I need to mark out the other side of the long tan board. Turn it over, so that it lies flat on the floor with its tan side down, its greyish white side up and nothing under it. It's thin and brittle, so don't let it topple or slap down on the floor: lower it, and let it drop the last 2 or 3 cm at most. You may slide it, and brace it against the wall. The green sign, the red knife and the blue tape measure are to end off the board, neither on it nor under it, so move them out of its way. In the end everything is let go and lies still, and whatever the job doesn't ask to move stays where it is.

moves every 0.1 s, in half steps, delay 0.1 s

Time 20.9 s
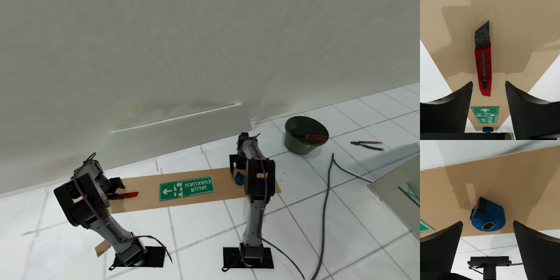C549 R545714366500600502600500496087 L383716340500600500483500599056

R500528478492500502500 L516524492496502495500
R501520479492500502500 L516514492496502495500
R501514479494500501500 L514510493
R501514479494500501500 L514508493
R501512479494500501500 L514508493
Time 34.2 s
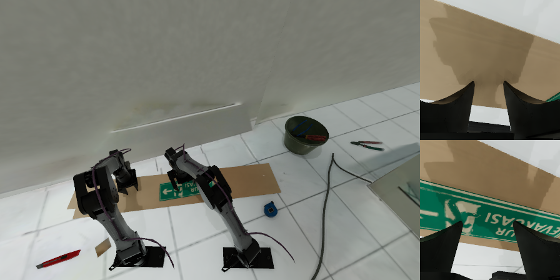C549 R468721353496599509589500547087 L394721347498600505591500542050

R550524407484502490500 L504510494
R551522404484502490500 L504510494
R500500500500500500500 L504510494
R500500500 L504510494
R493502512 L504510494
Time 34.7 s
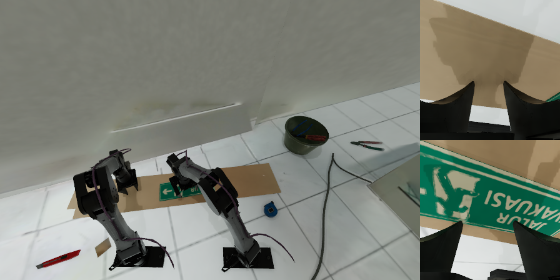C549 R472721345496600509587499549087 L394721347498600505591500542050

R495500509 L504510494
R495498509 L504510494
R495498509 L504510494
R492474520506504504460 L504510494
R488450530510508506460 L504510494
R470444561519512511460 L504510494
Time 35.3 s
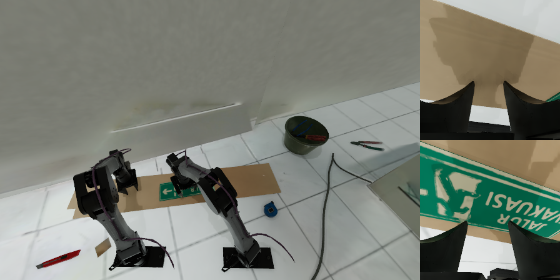C549 R471720346496600508587500549059 L394721347498600505591500542050

R455440589527516514460 L505510496
R444446610532520515461 L505510496
R444454614532524515482 L504510494
R451466609531524514500 L504510494
R456472602529524515500 L504510494
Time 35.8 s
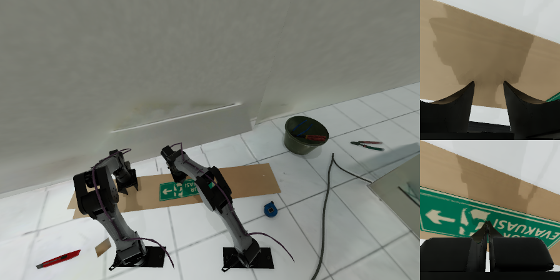C549 R460717360489597522590500545000 L394721347498600505591500542050

R478484573522520509500 L504510494
R495494549516516506500 L504510494
R505492533511512504500 L504510494
R508490525508510503500 L504510494
R515498517504510500500 L504510494
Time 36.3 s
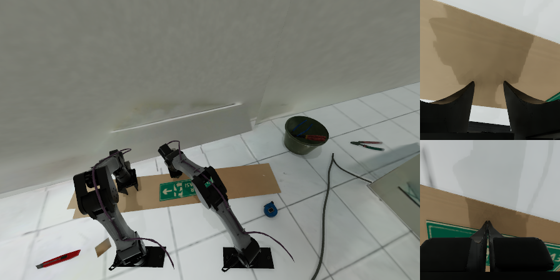C549 R454720369485594532592501540000 L394721347498600505591500542050

R516502514502510499500 L504510494
R519502511502510499500 L504510494
R520502510502510499500 L504510494
R521502507499510498500 L504510494
R522502505498510496500 L504510494
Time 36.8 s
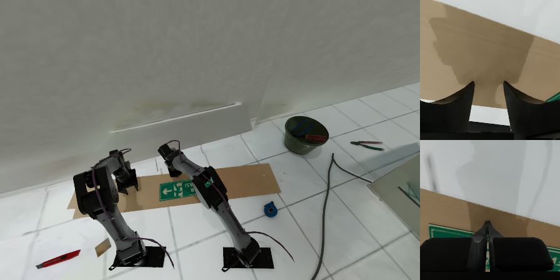C549 R453720371484592534592501540000 L394721347498600505591500542050

R522502505498510496500 L505510496
R522502505498510496500 L504510494
R522502505498510496500 L504510494
R522502505498510496500 L504510494
R527504496497508495500 L504510494
R531504487496508493500 L504510494
R536506478495506494500 L504510494
R540506472494506492500 L504510494
R543508465493506490500 L504510494
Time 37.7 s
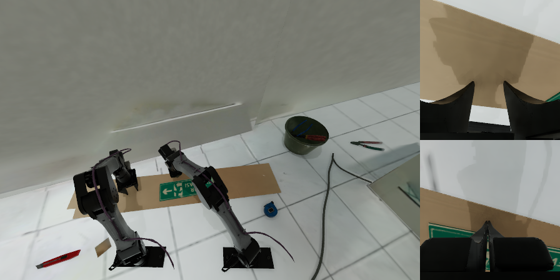C549 R453720370483592535592502540000 L394721347498600505591500542050

R542508464493506490500 L504510494
R547508459491508491500 L505510496
R546508453491508491500 L505510496
R544508449491506491500 L504510494
R543508446489506492500 L504510494
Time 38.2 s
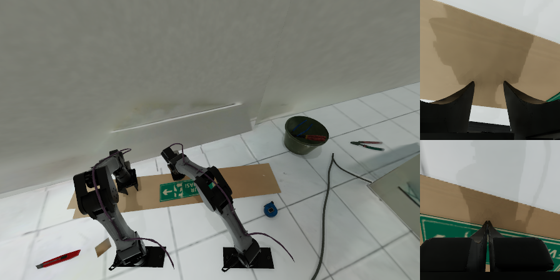C549 R458720365484592535592501539000 L394721347498600505591500542050

R539508443489506492500 L504510494
R539508443489506492500 L504510494
R538508441489506492500 L504510494
R537508440489504492500 L504510494
R537508440489504492500 L504510494
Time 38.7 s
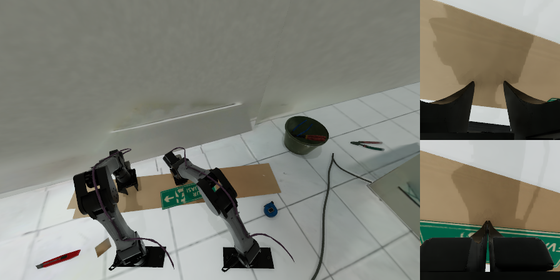C549 R462720358486593534592500539000 L394721347498600505591500542050

R535508440488506495500 L504510494
R535506440488506495500 L504510494
R537506440488506495500 L504510494
R536506438488504495500 L504510494
R535506439488504495500 L504510494
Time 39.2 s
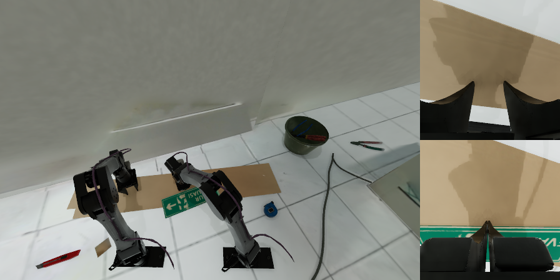C549 R466720350487594532592500539000 L394721347498600505591500542050

R535506439488504495500 L504510494
R533506439488504495500 L504510494
R535506439488504495500 L504510494
R535506439488506495500 L504510494
R534506441488506495500 L505510496
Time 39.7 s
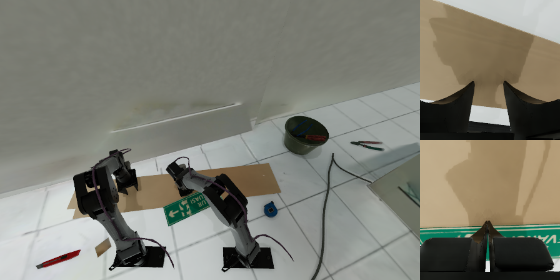C549 R470721342488595530592499539000 L394721347498600505591500542050

R531508445488504495500 L505510496
R530510447489504496500 L504510494
R531510449489504496500 L504510494
R532512447488504495500 L504510494
R530512447486504494500 L504510494
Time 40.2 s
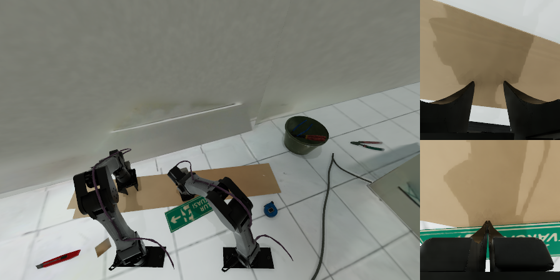C549 R473721337488595530592499539000 L394721347498600505591500542050

R530510447486504494500 L504510494
R531510449488504495500 L504510494
R535510440488504495500 L504510494
R537510435486504494500 L504510494
R540512431486504494500 L504510494
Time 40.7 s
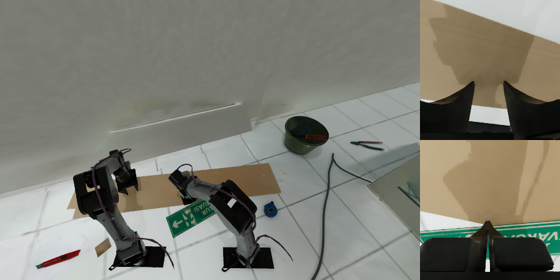C549 R475721332489595529592499539000 L394721347498600505591500542050

R500500500500500500500 L504510494
R500500500 L504510494
R495494512 L504510494
R496492511 L504510494
R496490511 L504510494
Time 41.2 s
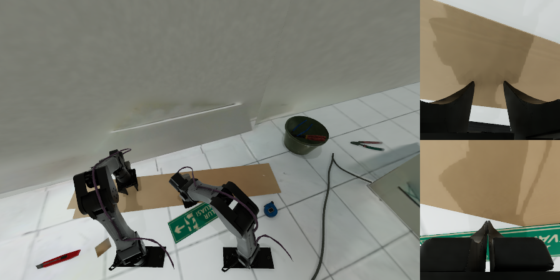C549 R477721329489596527592499540000 L394721347498600505591500542050

R495488509 L504510494
R495486509 L504510494
R495486509 L504510494
R495486509 L504510494
R504490507500504500500 L504510494
R511494504 L505510496
R519498502499506498500 L504510494
R527502500497508499500 L504510494
R539502499496506497500 L504510494
R550504498496506497500 L504510494
R562504499495506494500 L504510494
R573504500494506492500 L504510494
R578504500495506489500 L504510494
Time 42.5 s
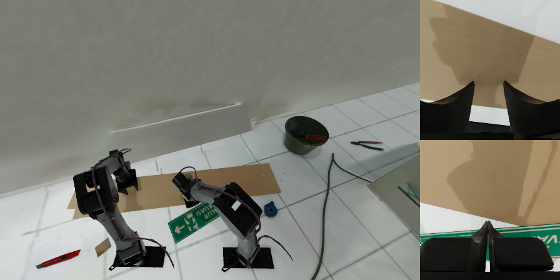C549 R479721329487595527592502539000 L394721347498600505591500542050

R500500500500500500500 L504510494
R500500500 L504510494
R489500501 L504510494
R492498502 L504510494
R492496502 L504510494
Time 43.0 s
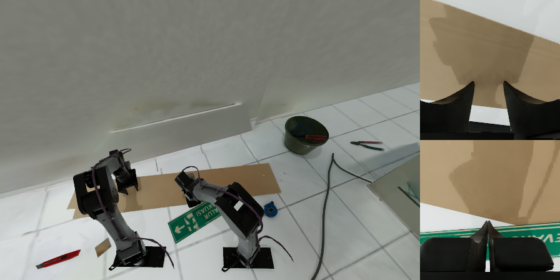C549 R480721329486595527592502539000 L394721347498600505591500542050

R496494502 L504510494
R498492501 L504510494
R498490501 L504510494
R498490501 L505510496
R498490501 L505510496
R498490501 L504510494
R498490501 L504510494
R498490501 L504510494
R498490501 L504510494
R498490501 L504510494
R498490501 L504510494
R498490501 L504510494
R498490501 L504510494
R498490501 L504510494
R498490501 L504510494
R498490501 L504510494
R498490501 L504510494
R498490501 L504510494
R504492500 L504510494
R511492499499504498500 L504510494
R520490499500506496500 L504510494
R529490499500506496500 L504510494
R538488499499506494500 L504510494
R546488498499506494500 L504510494
R552486497499506494500 L504510494
R558486501500506496500 L504510494
R559484502500504496500 L505510496
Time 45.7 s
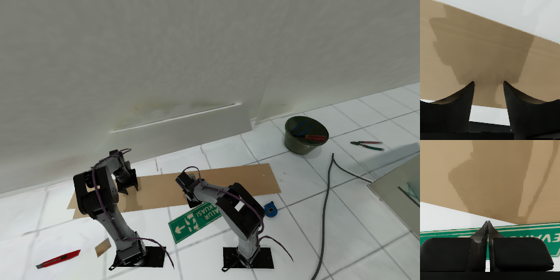C549 R483721329487595527592501539000 L394721347498600505591500542050

R557488503498504496500 L504510494
R555486504 L504510494
R556486501 L504510494
R556482501 L504510494
R555482502498502496500 L504510494
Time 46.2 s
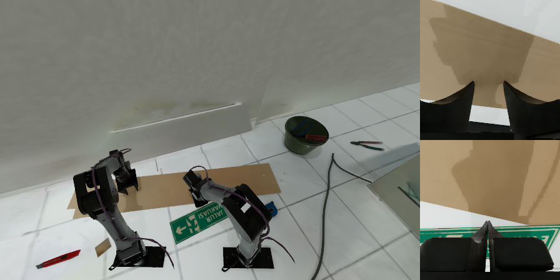C549 R490721329489596525592501538000 L394721347498600505591500542050

R553480503 L504510494
R551480504 L504510494
R550478502 L504510494
R549476500 L504510494
R546478493499502498500 L505510496
